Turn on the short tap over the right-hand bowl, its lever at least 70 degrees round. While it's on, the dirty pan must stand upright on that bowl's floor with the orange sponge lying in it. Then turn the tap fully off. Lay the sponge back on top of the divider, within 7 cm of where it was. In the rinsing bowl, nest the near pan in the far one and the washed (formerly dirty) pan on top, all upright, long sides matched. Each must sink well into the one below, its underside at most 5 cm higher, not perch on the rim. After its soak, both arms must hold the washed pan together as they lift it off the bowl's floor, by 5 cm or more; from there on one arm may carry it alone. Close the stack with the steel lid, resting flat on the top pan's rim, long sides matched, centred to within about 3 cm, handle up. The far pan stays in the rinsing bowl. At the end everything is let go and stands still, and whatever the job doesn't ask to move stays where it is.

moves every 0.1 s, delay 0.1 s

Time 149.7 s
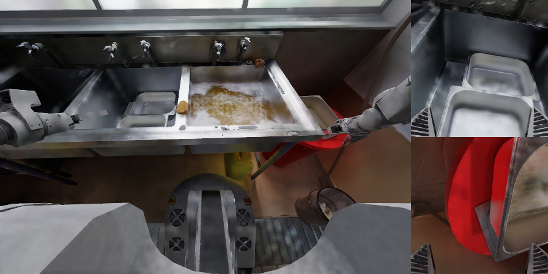C557 R690649353552580531492469595119e617505300 L383604344503558582598484508119e397560198 E500557

B520511497
B520511498
B520511498
B520510498
B520510497
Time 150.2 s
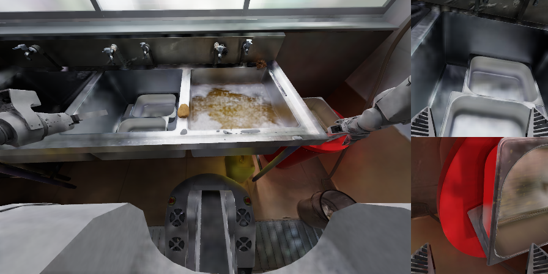C556 R687644352552580530493469595119e613500300 L380599346504558582599484507119e392555200 E500557

B520510497
B520510498
B520510498
B520511498
B520511497
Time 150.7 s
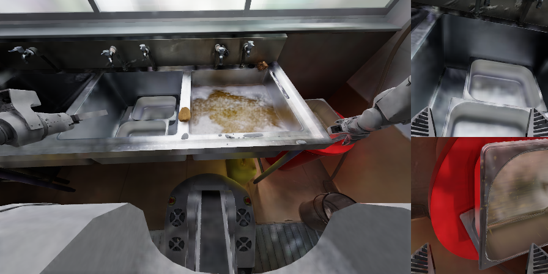C556 R686644352552580531493469595119e612500300 L379599346504558582599484507119e391555199 E500557

B520511497
B516509498
B511506499
B507504499
hold
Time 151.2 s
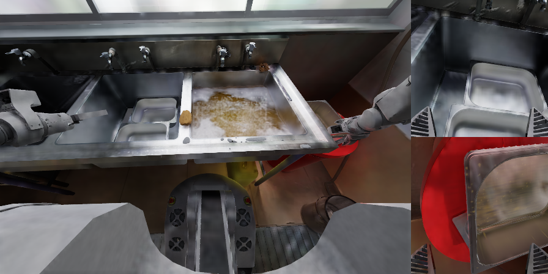C557 R686646350552580531492469595119e612503298 L379602343503558582599484507119e392557196 E500557

hold
hold
hold
hold
R501506500500500500460 L500500500500500500460
R503511500500500500460 L500500500500500500460
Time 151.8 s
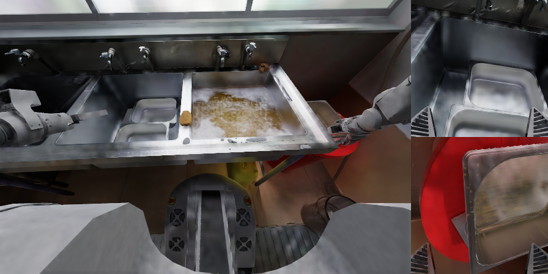C556 R683641348552580531493469595109e610498297 L377596342504558582599484507109e389551196 E500557

R504515498500501500468 L500500500500500500463e496484495
R503515498500501500491 L500500500500500500487e496481493
R504515498 L498502499500500501495
R503510499
R505509500 L501499501
